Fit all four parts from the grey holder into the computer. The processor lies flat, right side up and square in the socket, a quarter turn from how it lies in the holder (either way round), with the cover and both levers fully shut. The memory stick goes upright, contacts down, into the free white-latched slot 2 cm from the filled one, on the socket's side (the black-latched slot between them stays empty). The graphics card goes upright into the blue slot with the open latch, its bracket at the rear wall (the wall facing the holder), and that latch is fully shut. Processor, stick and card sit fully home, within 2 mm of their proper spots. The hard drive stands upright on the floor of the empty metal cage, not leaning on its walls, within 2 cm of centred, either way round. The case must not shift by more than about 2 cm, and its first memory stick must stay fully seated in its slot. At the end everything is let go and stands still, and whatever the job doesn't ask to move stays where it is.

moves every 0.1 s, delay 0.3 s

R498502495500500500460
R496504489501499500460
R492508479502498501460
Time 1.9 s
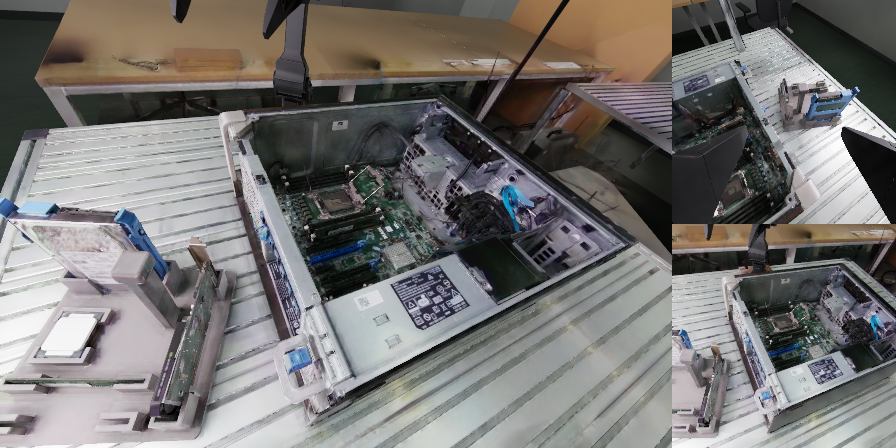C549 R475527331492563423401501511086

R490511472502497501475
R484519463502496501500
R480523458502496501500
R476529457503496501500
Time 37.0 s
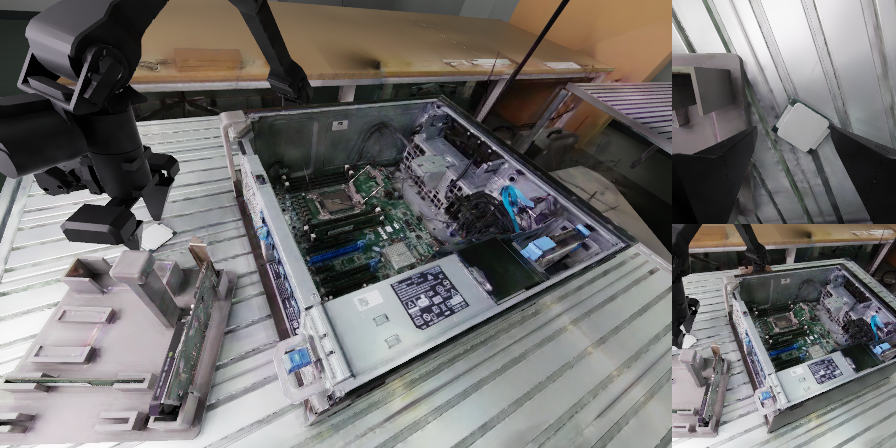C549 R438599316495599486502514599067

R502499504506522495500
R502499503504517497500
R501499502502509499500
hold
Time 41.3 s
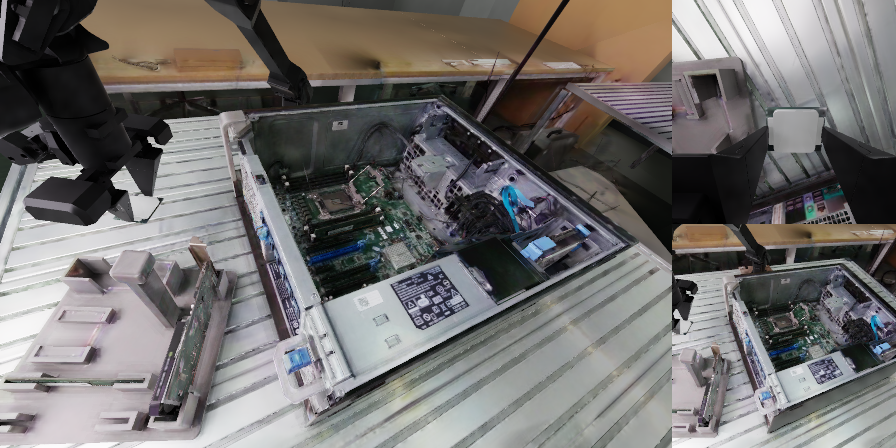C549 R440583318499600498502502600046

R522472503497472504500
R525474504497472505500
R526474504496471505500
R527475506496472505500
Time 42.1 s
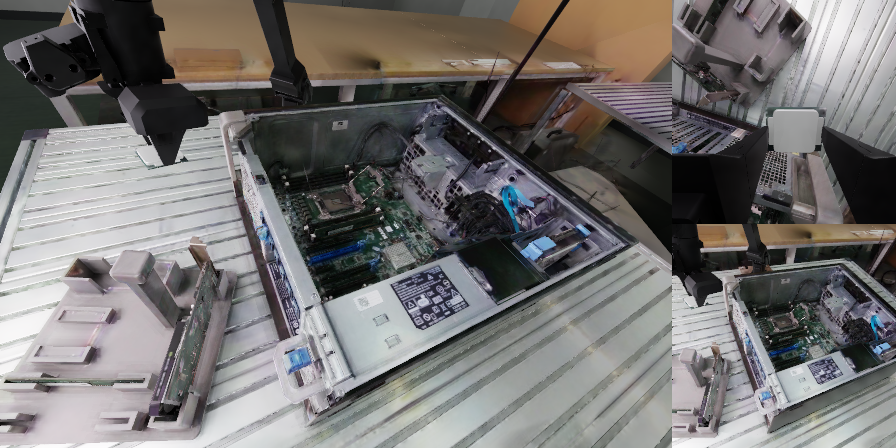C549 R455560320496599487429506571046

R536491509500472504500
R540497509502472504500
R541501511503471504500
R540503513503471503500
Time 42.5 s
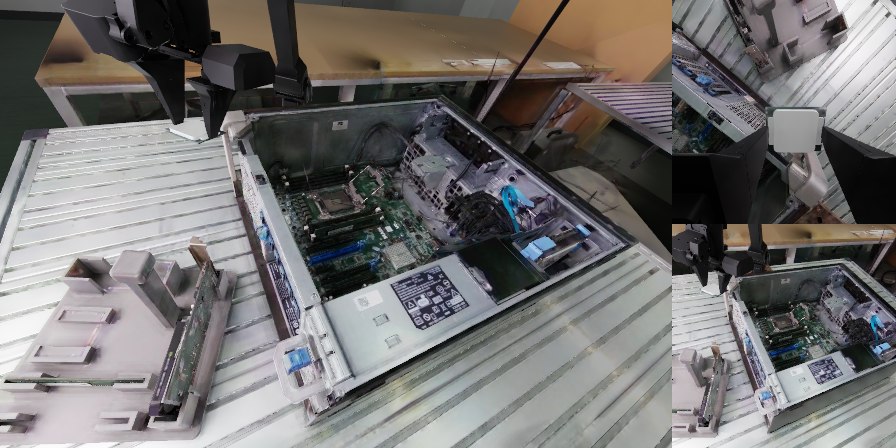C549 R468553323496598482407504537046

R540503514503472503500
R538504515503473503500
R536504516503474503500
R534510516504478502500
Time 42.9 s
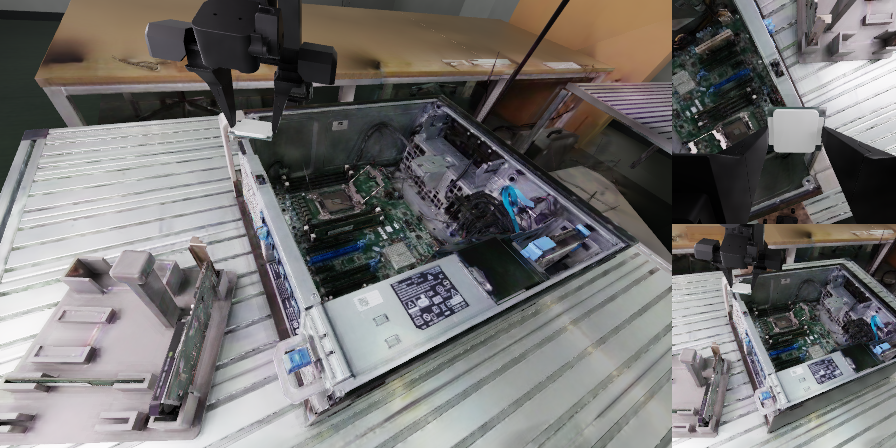C549 R484553328500599484400500498046

R532516515504483501500
R534528514505490501500
R536536513506494501500
R532545512506498501500
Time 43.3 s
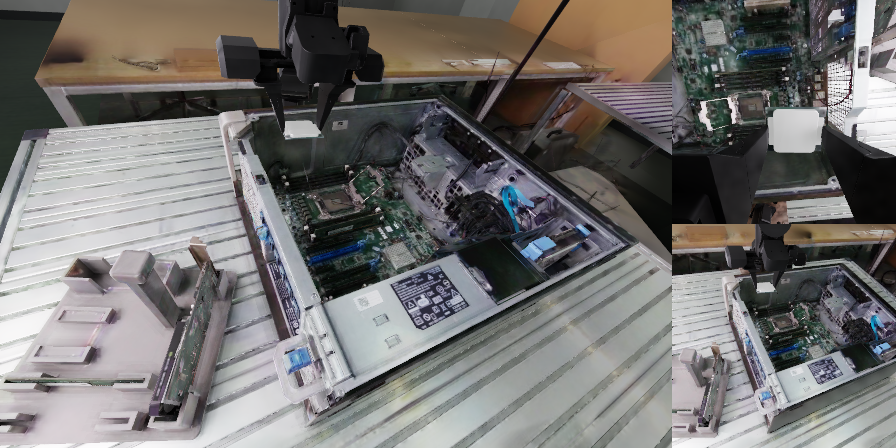C549 R499556334502599489406498465046

R527549511505500500500
R517549508503501500500
R511545505
R505538504
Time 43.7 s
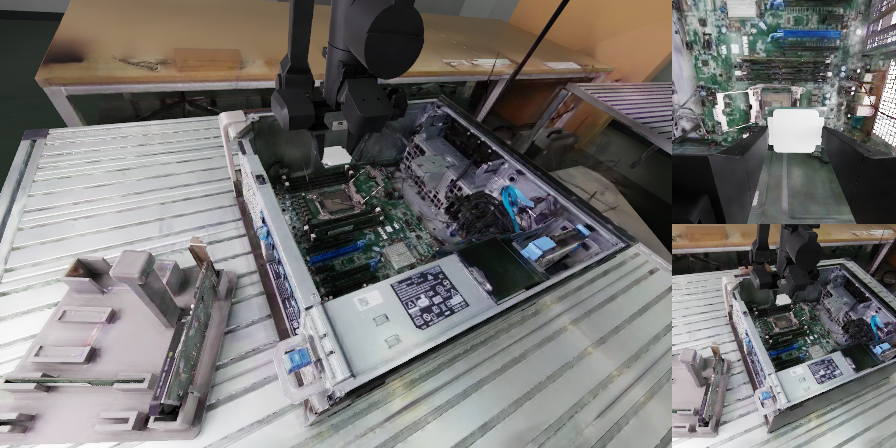C549 R512571340501600497409500458046

R502533503
R501524501
R501517500
R500508500
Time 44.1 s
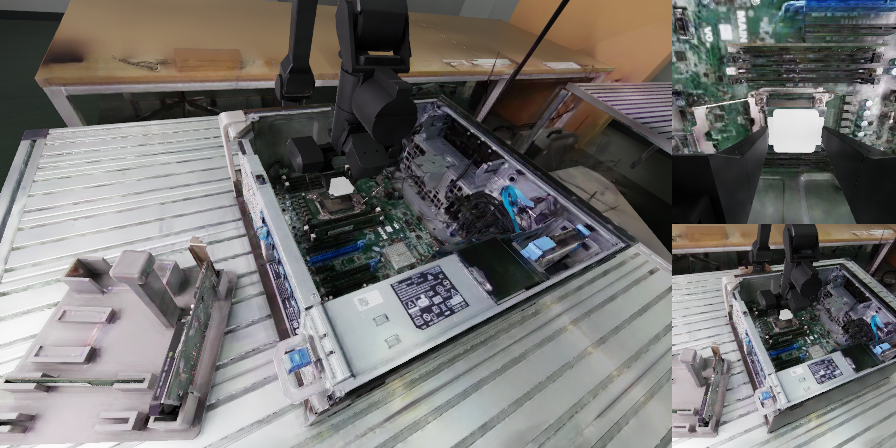C549 R515588342501600498409500459046

R499503500
hold
hold
hold
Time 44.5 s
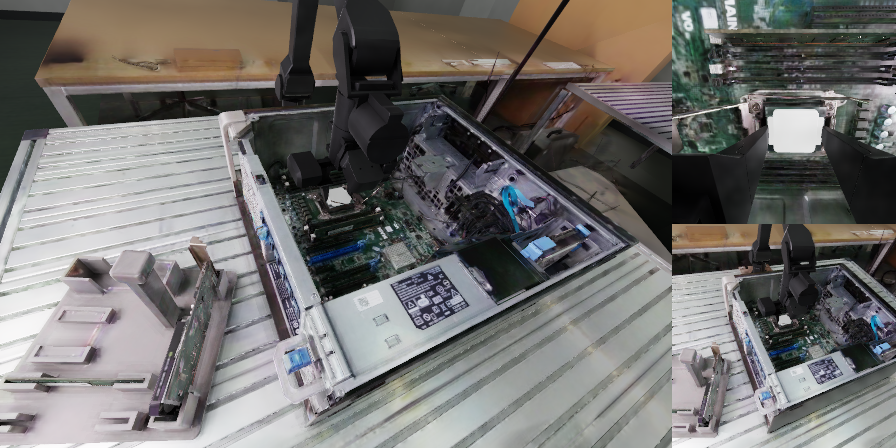C549 R515594342501600498409500459046

R500502501
R500503501
R500505502
R500504501
R500504501
R500504500
R500503500
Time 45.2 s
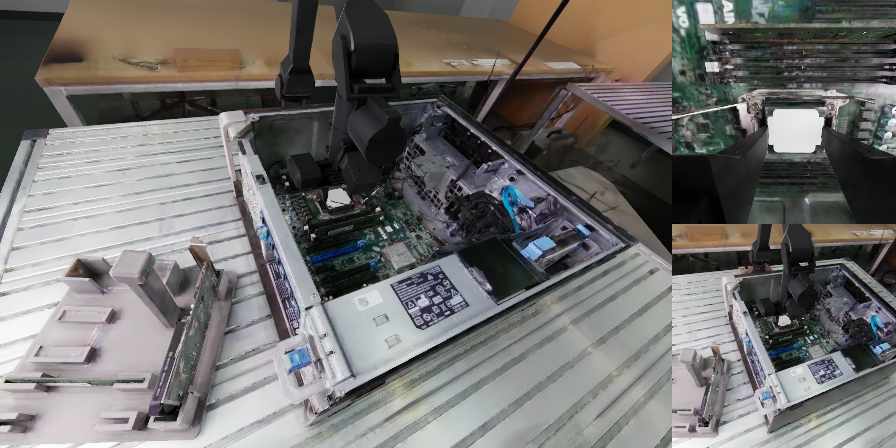C549 R515595343501600498409500459046

R500504500
R500504500
R500500500
R500500500
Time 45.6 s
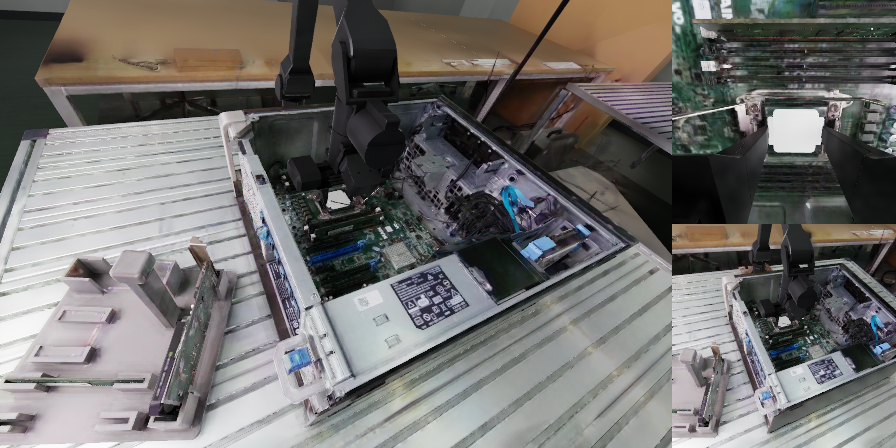C549 R515596343501600498409500459046

R500500500
hold
hold
R500499501
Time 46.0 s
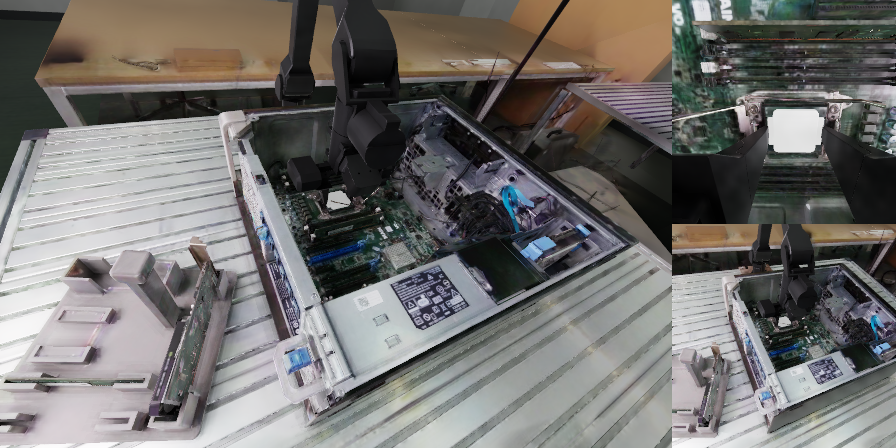C549 R516596343501600498409500459046

R499497502
R499497502
R500500501
R500503500
R500502500
R500503500
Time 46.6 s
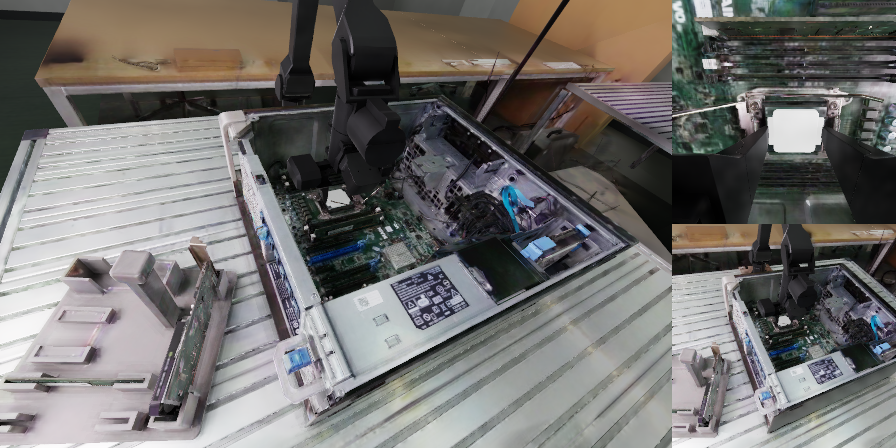C549 R515595343501600498409500459046

R500500500
R500500500
hold
hold
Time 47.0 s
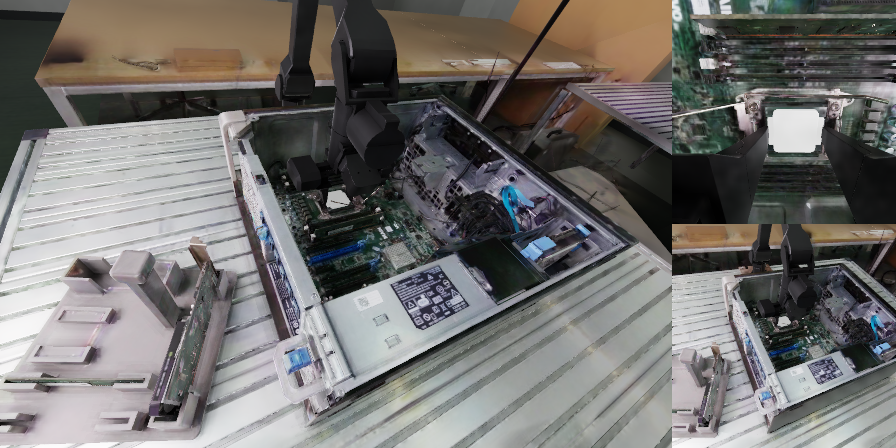C549 R515596343501600498409500459046

R500500500500500500514
R500500500500500500507
hold
hold
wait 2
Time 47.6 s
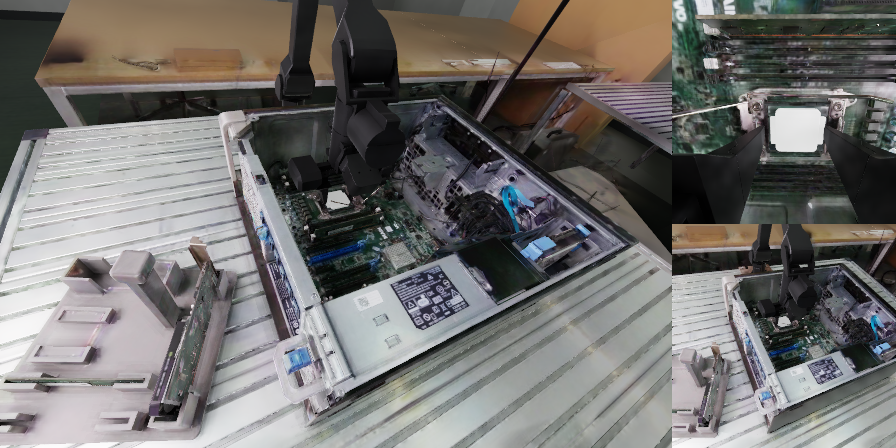C549 R516596343502600498409501459054

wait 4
R500496500
R500491500
R502487500
R503485500500500500500
R505484502501500500460
R508482504500500500460
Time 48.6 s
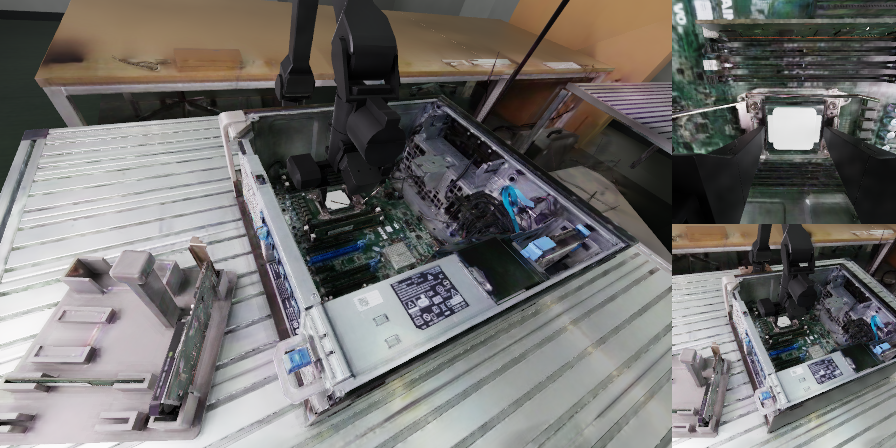C549 R515594343501600498409500459054

R511477506500500500460
R512474507500500500480
R513478507
R514483507
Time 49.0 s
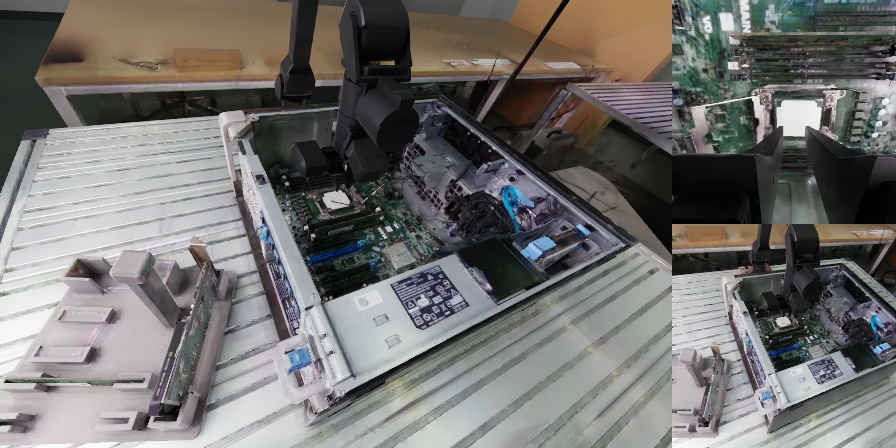C549 R517588344500600499409500459010

R516487507
R519490509
R524493511
R528494513
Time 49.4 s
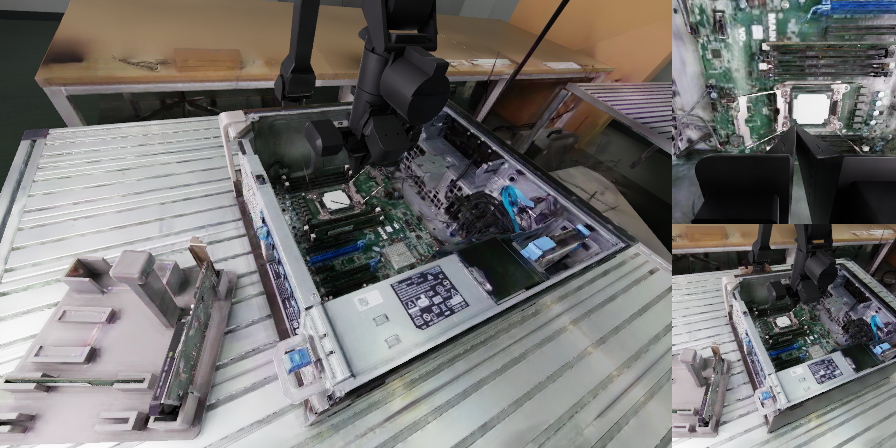C549 R522580346500600499409500459000

R525497512500500499500
R520499509
R515501507
R512502506
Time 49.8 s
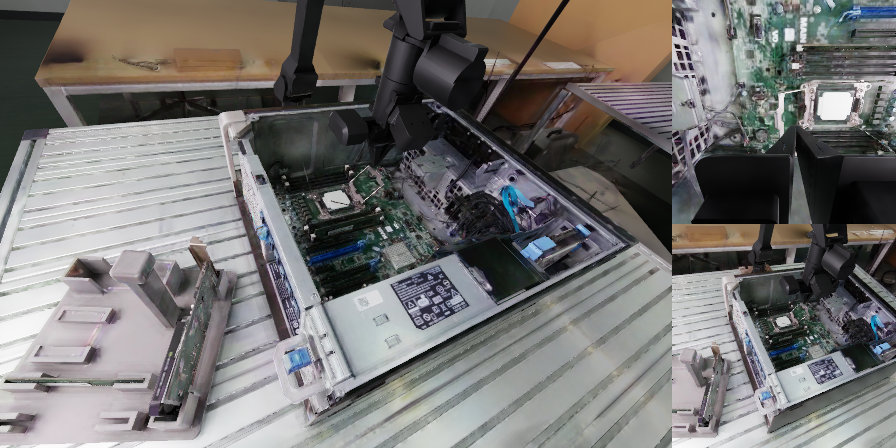C549 R532577351500600499409499459000

R508506504
R506508502
R503510501
R501511501
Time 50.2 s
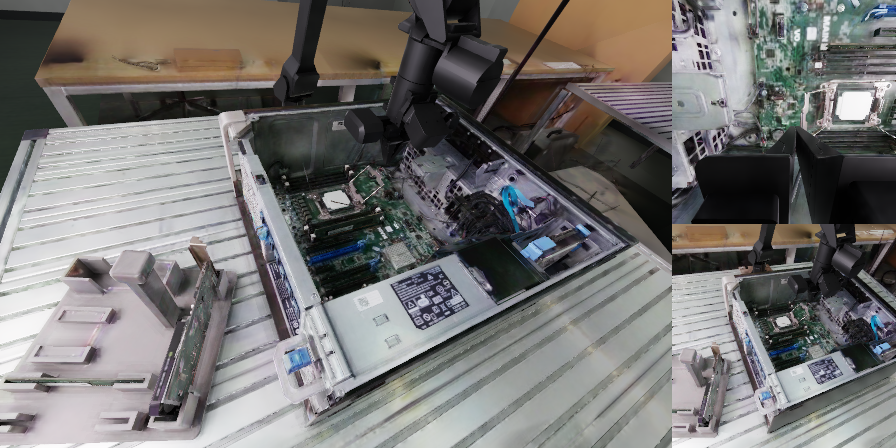C549 R537578353500600499409499459000

R500511500
R500510500
R497504499
R494499497
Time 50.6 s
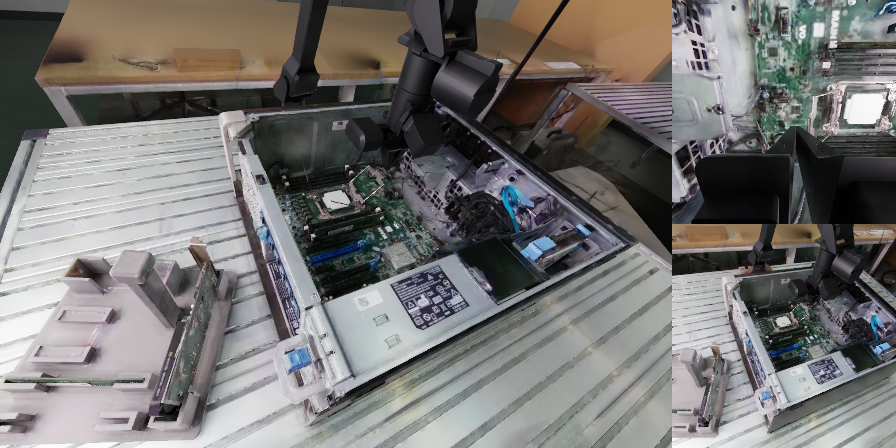C549 R538582353500600499409499460000

R485494493
R479492491
R472491488
R470491487
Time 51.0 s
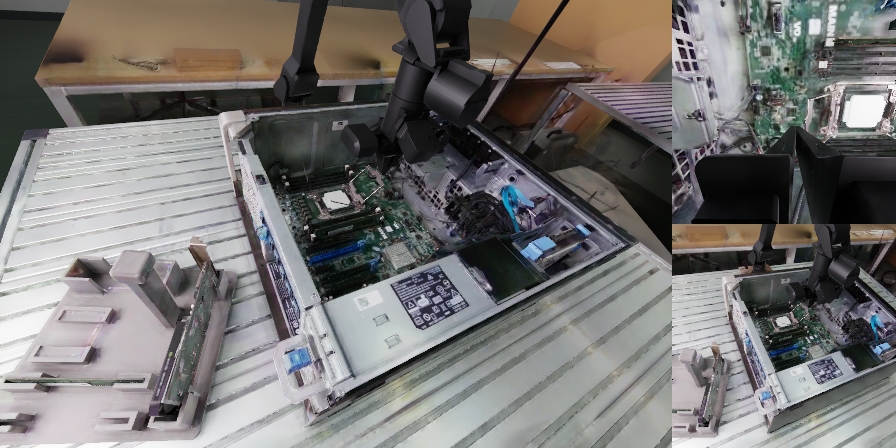C549 R536584352500600499408499460000

R472496488
R476500490
R479505491
R480509491
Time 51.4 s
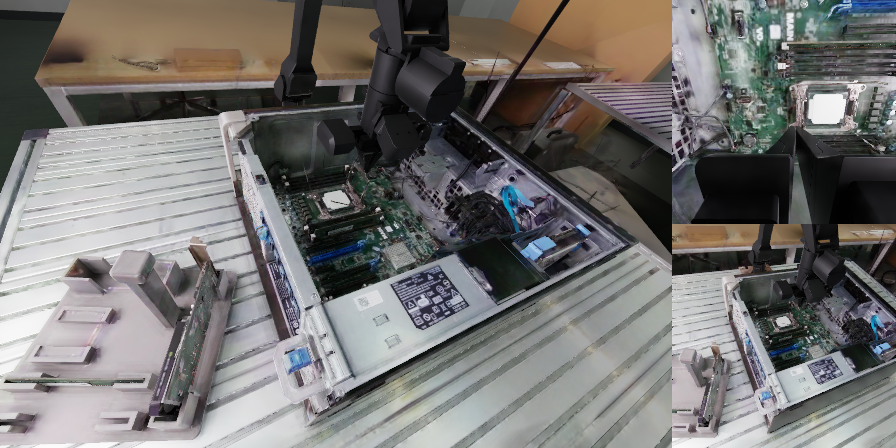C549 R525581347500600499408500460000

R481515491
R482518491500499501500
R486519493
R489517495
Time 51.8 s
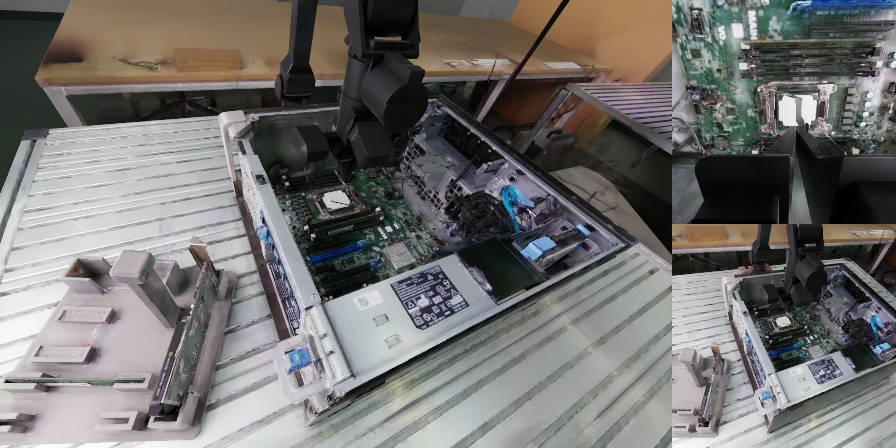C549 R516583344500600499408500460000

R493515497
R496514497
R498511499
R500508500
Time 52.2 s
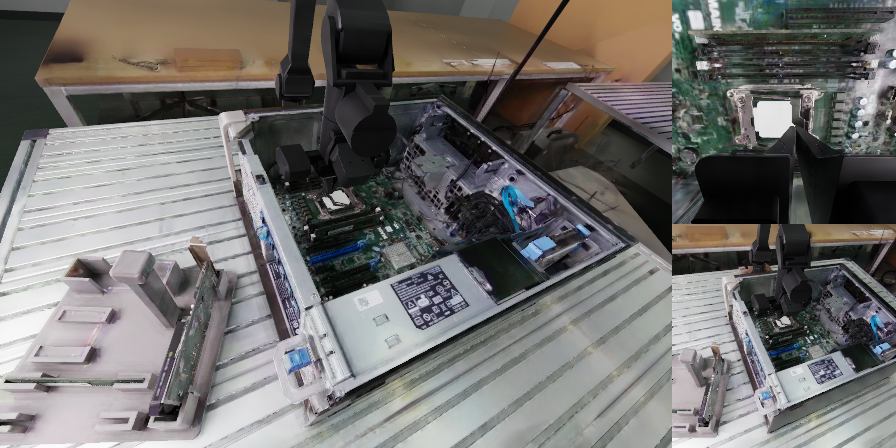C549 R511591341500600499409500460000

R501505500
R501505500
R501503500
hold
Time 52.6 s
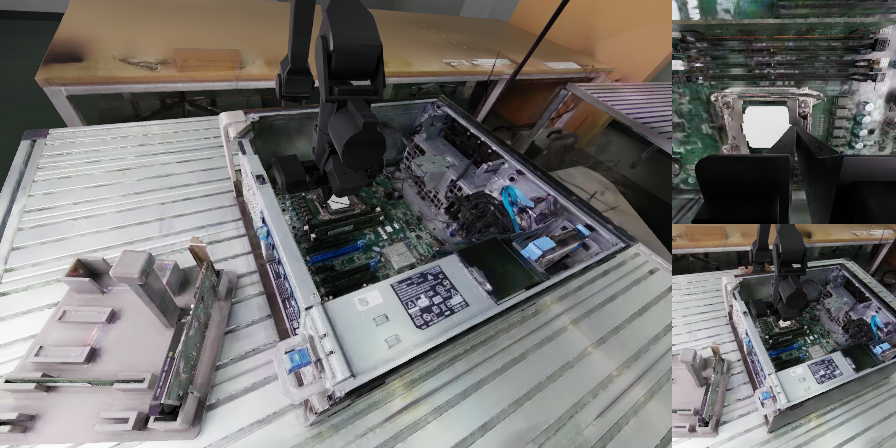C549 R510595341500600499408500460000

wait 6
R499495501499500502500
R498488500498500503500
R495480499497500507500
R493474498495500509500
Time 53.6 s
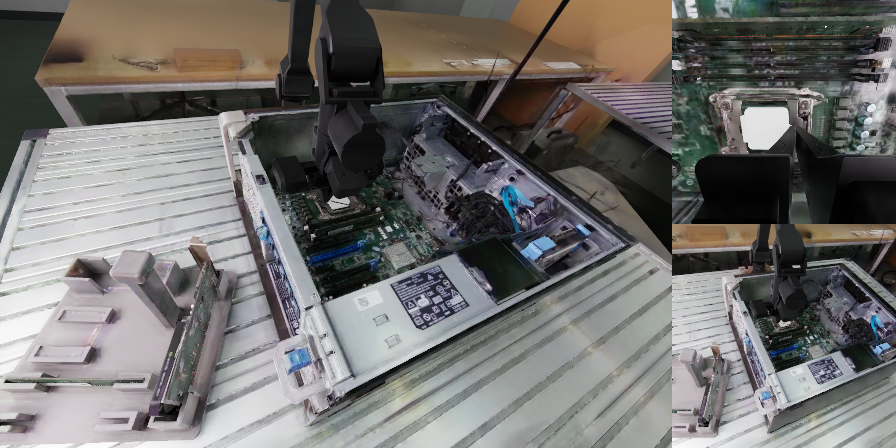C549 R510595341500600499409500460000

R489475498494500512500
R486476497494501513500
R486482497495501512500
R486486499496500509500
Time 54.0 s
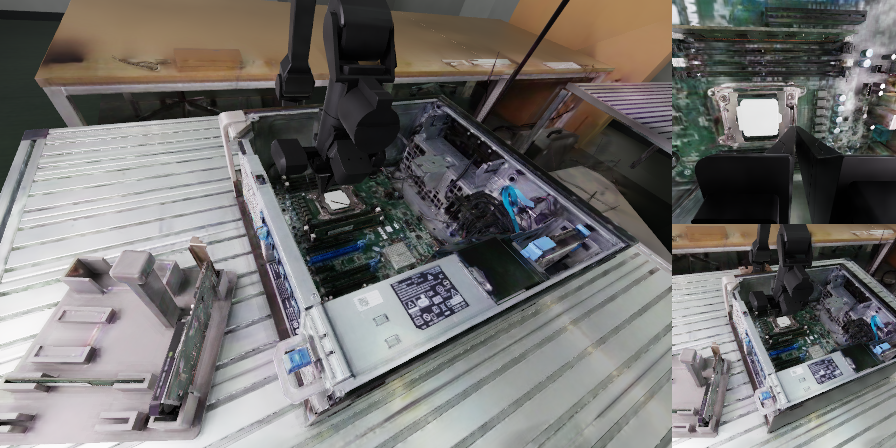C549 R507588340489599494409488459000

R487491500497500506500
R487493502498500504500
R487497503
R488499504
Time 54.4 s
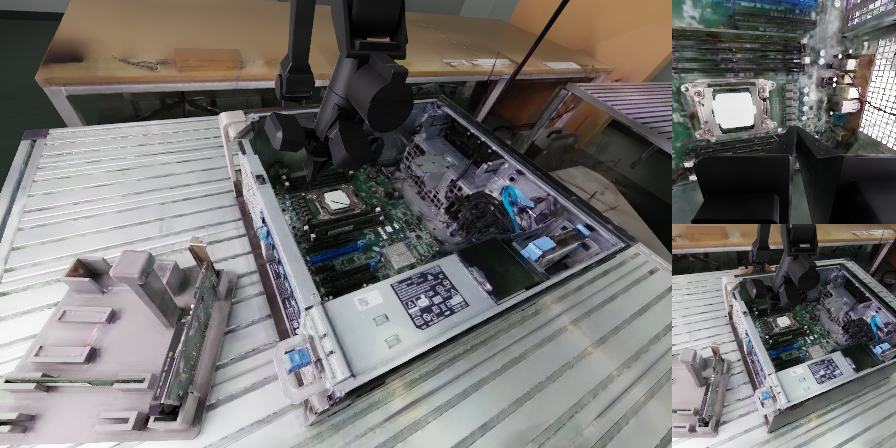C549 R501581339475596488412472461000

R491501507
R495500511
R497501512
R497501512
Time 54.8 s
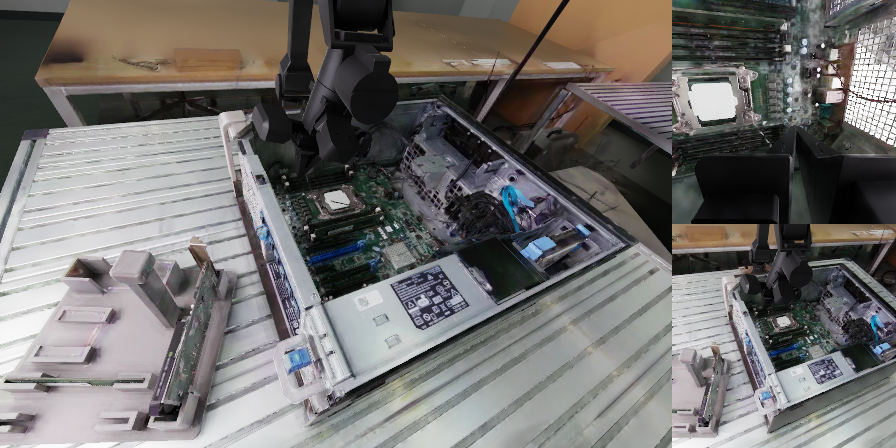C549 R496580340472595487413469462000

R503500509
R508499506501499498500
R518499508502499495500
R524498511503500493500
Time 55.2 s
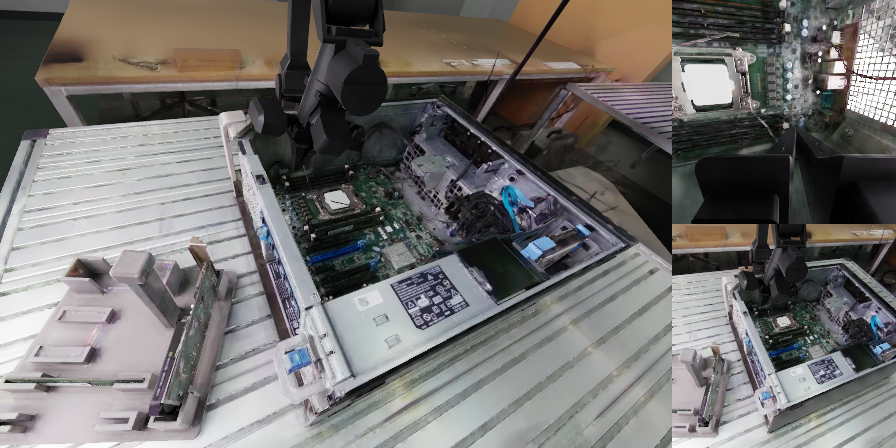C549 R494581344472595486413469462000

R527500512504499491500
R526503511505499489500
R523508510505499488500
R521511509505499488500
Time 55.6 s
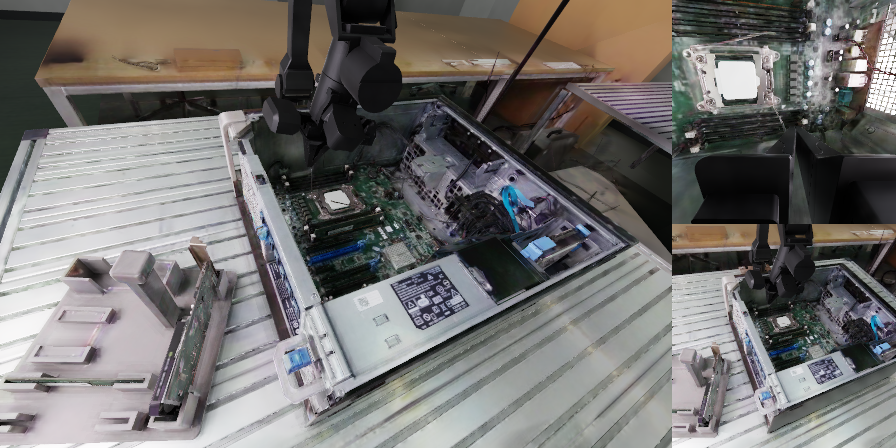C549 R501580348478597489411476461000

R519515507504500489500
R517516505504500491500
R514517505503500495500
R512517505501499497500
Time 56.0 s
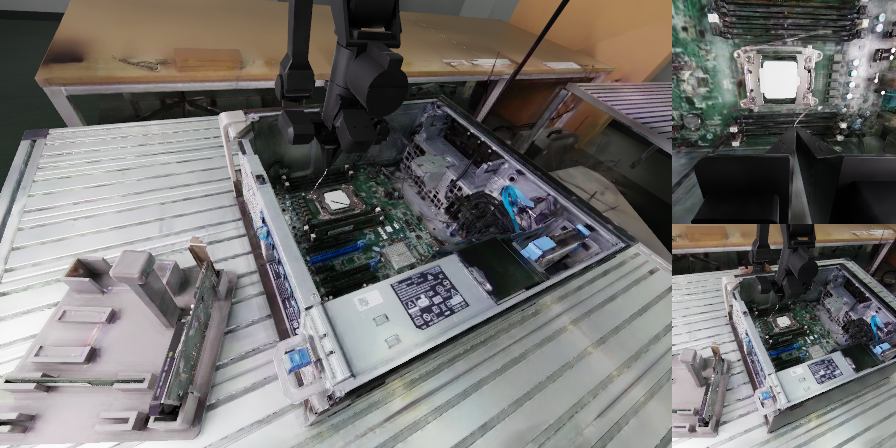C549 R510584352494600496409492459000

R509516504
R507515503
R504511501
R502508501
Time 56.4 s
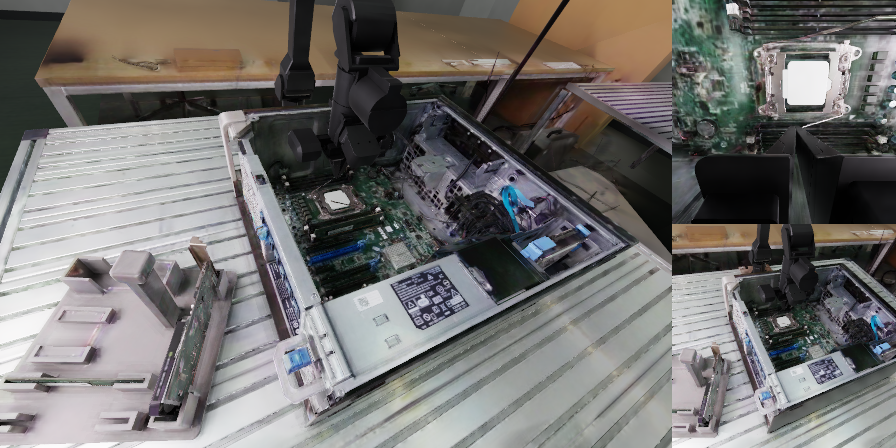C549 R515591353500600499409499459000

R501505500
R501504500
R501502500
R500502500
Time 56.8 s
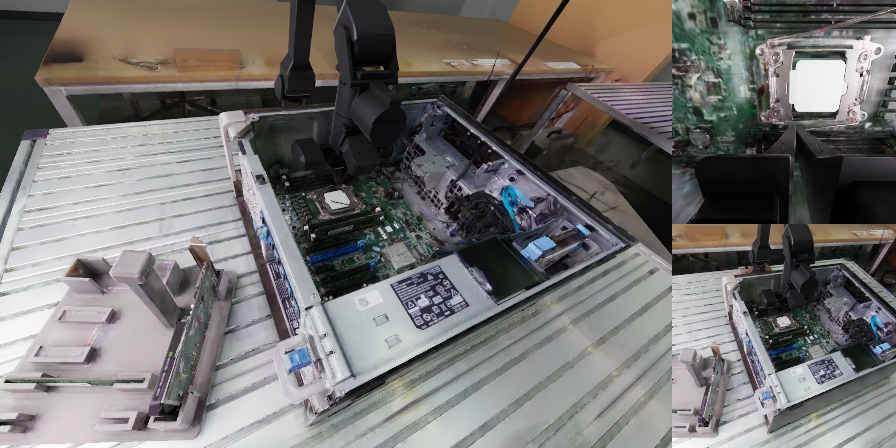C549 R516595354500600498409499459000

R500500500
R500498500
R501492498
R501487497
R500483495
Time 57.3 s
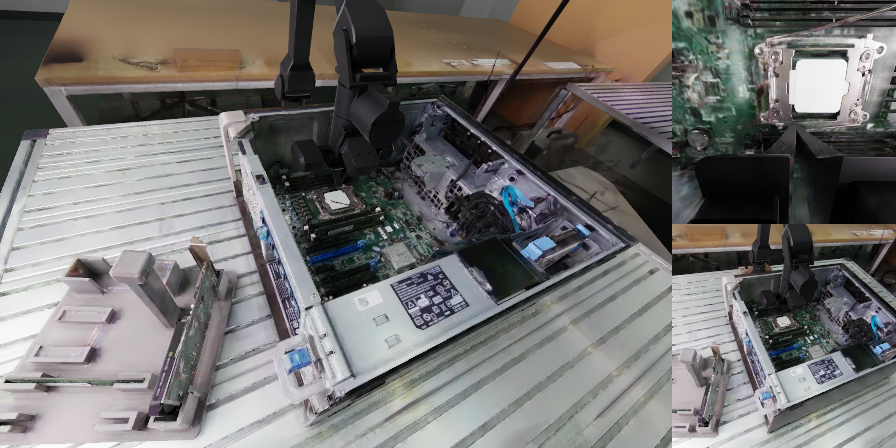C549 R516595354500600499409500459000

R499483492
R498484488
R499485484
R498486478
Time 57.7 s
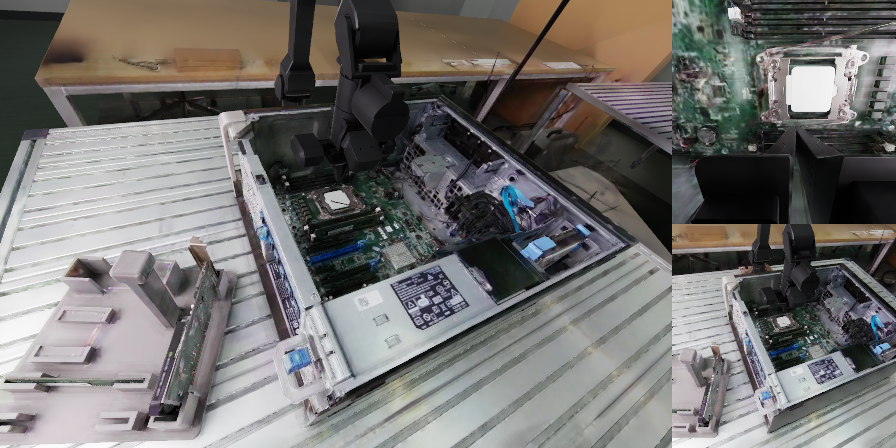C549 R516591352500600499409500459000

R498487474
R499491475
R501495477
R503500481
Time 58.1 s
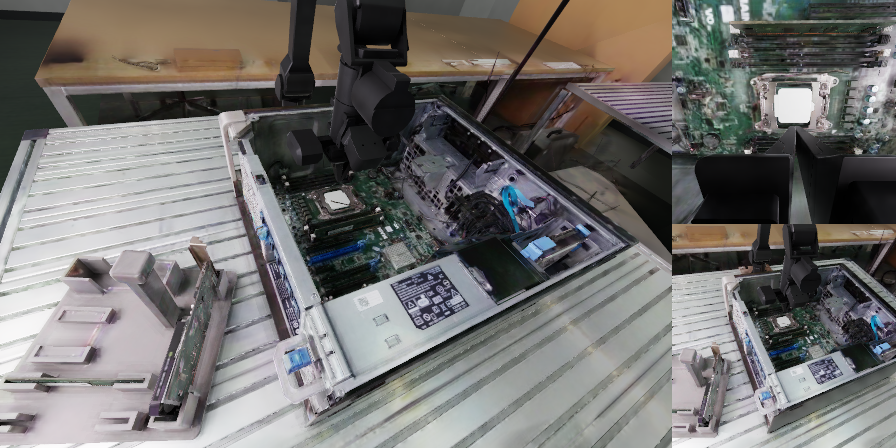C549 R515585344500600499409500459000

R504503484
R503507488
R501510490
R499513493
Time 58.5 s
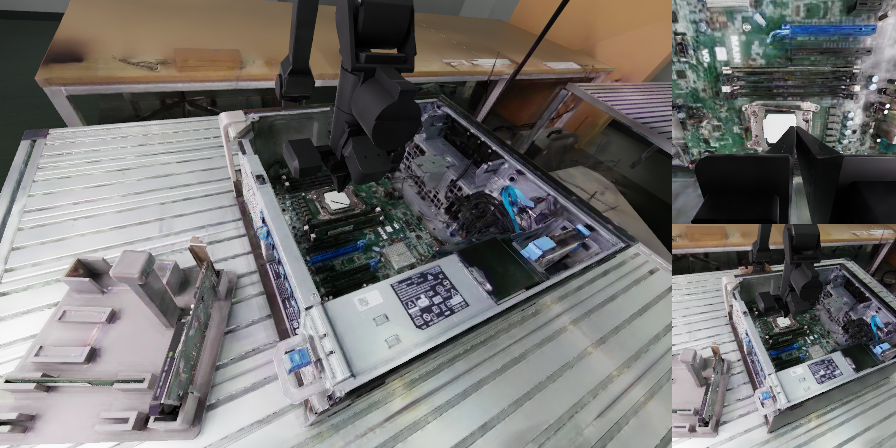C549 R515584336500600499409500459000

R497515496
R496516497
R497516497
R498512499
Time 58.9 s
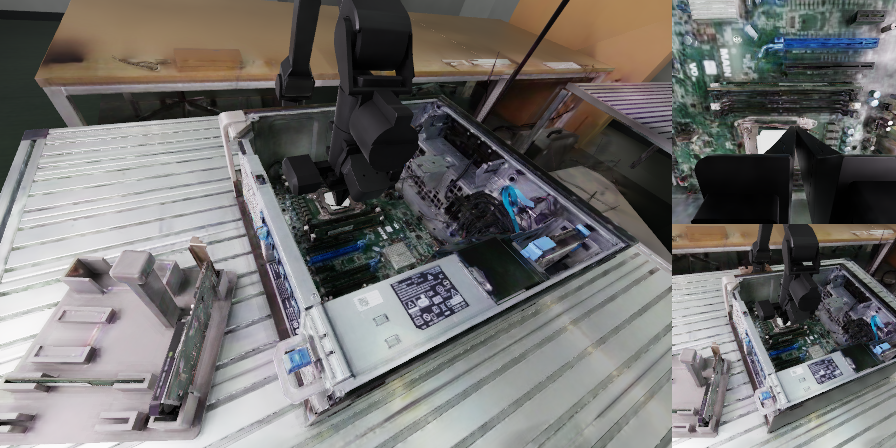C549 R515589332500600499409500459000

R500508500
R501505500
R501505500
R502502501
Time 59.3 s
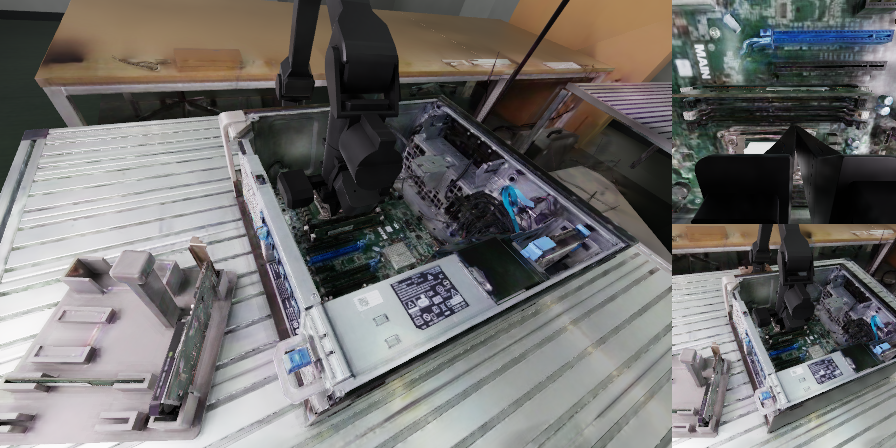C549 R513595331500600499409500460000

hold
hold
hold
R501493501
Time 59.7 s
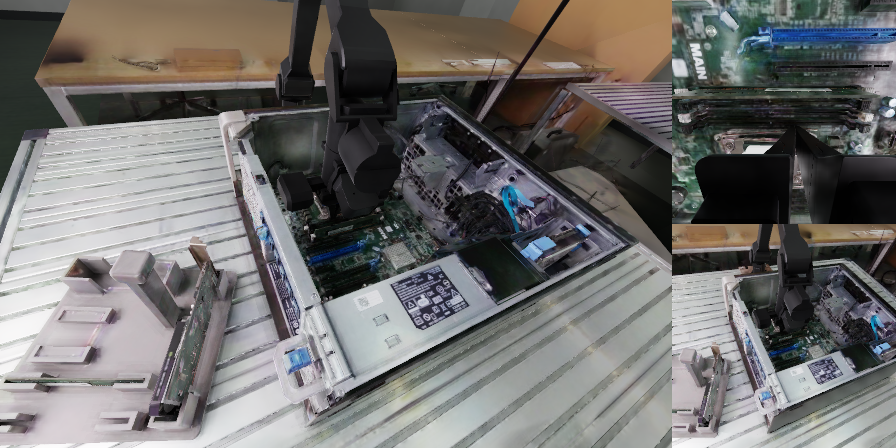C549 R513596331500600499409500460000

R501486501
R501471500500503500500
R501460500500505500500
R499452500499508499500
R497449500499509499500
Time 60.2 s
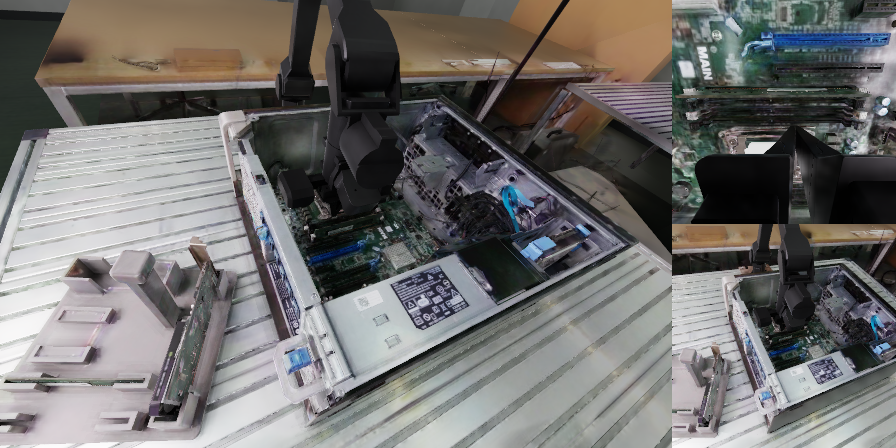C549 R513592331500600499408500460000

R492453495497510498500
R487458492496509498500
R478464486493509498500
R472466482491508498500
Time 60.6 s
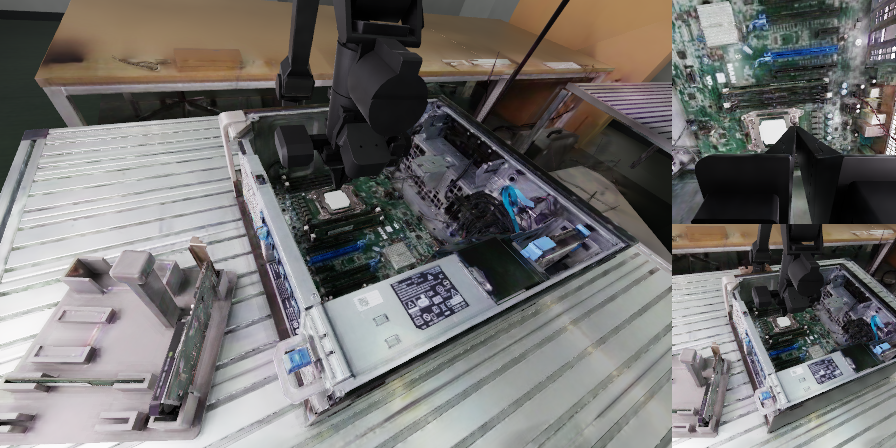C549 R512574330500600498405500470000

R463467479488508498500
R457465478487509499500
R459471478487511499516
R464479479489513498516
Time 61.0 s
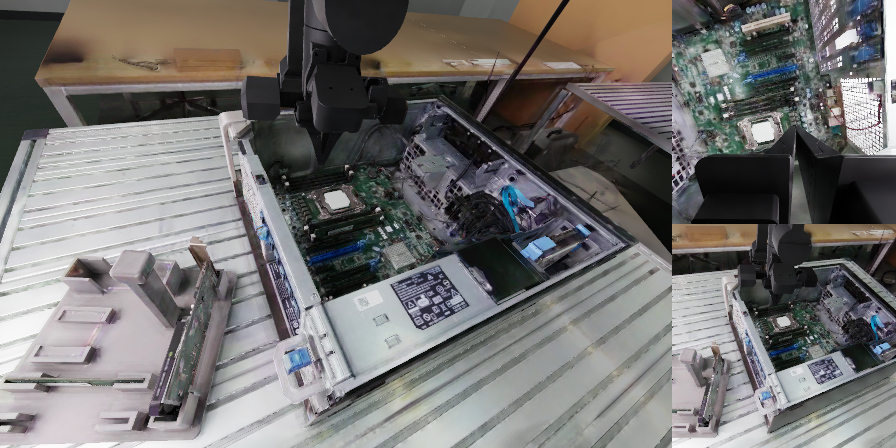C549 R502560324502599488402500483000

R471490479491516497515
R475496477492519496500
R477503474493523494500
R476506471492525492500
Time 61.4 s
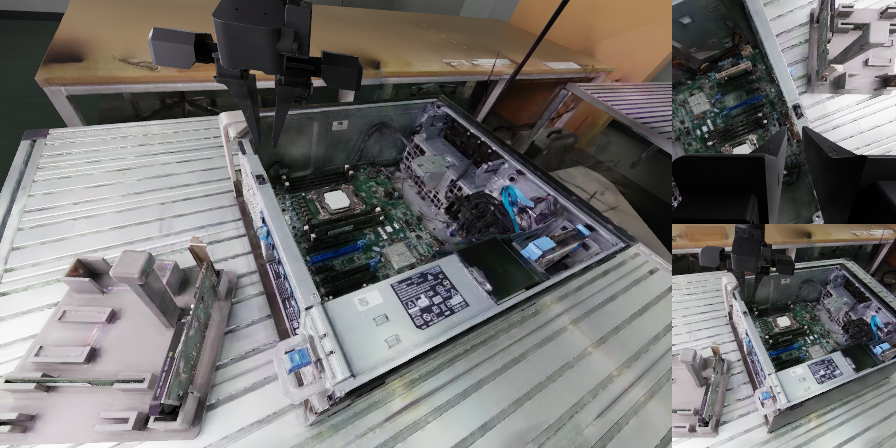C549 R486550315500596471400500499014

R474507471492526492500
R472507471491525492500
R471507473491525491500
R471507474491525491500
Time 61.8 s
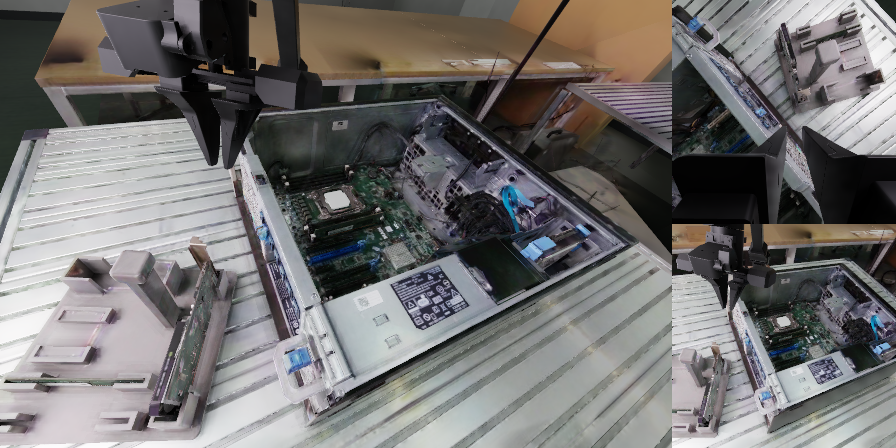C549 R476552304496593462405509531014

R470507475491525490500
R470507476490525490500
R468506478490525490500
R467506479489524490500
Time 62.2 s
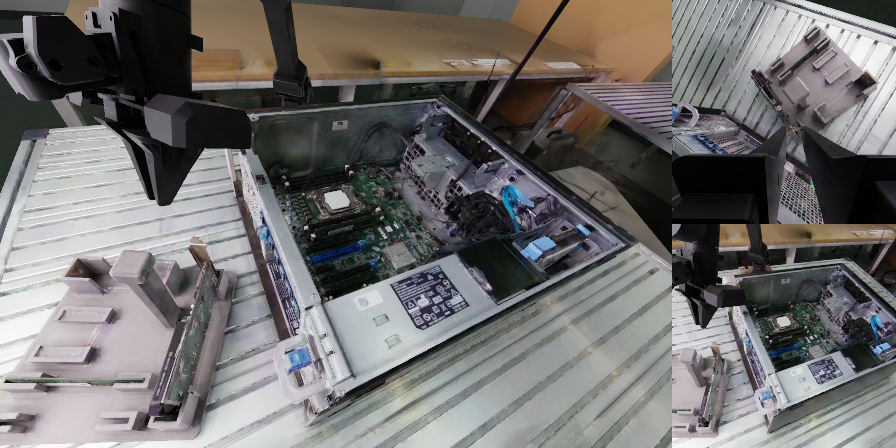C549 R464556294491588454424524560014

R467506481489523490500
R467507482489523489500
R472509483491519491500
R477511483492515493500
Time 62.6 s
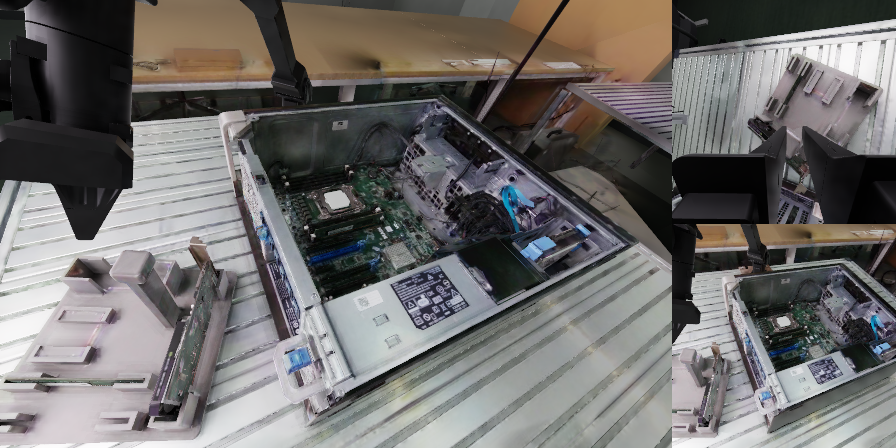C549 R451559285484583447453541578014

R484518480493510495500
R489525477494507497500
R494534474496504498500
R499539472497501500500
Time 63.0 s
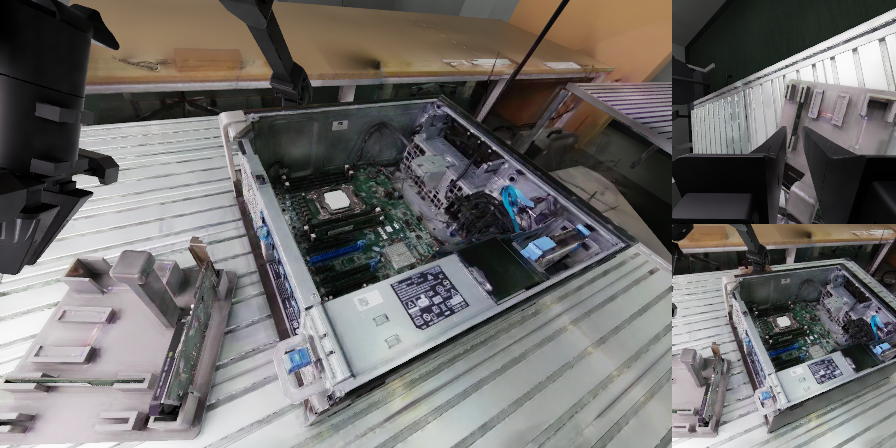C549 R439564278478578442479554581014

R501537476
R503533480
R501522488
R502514493
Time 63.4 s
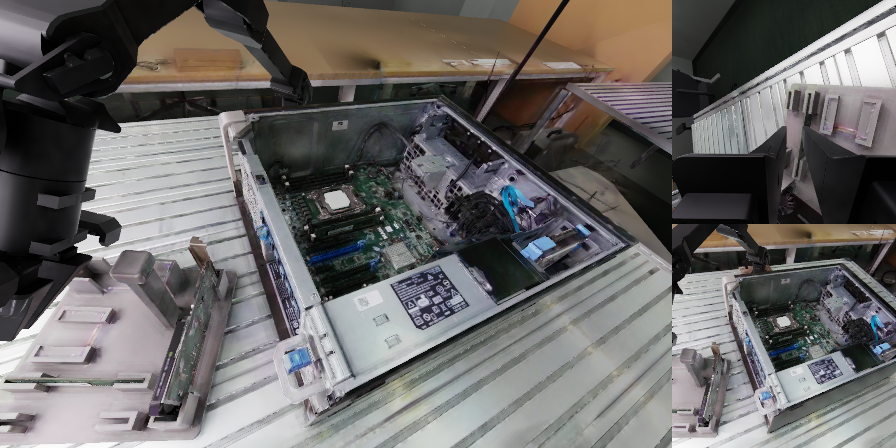C549 R437579269476576439484558580014

R501507498
R501502499
hold
R502499499
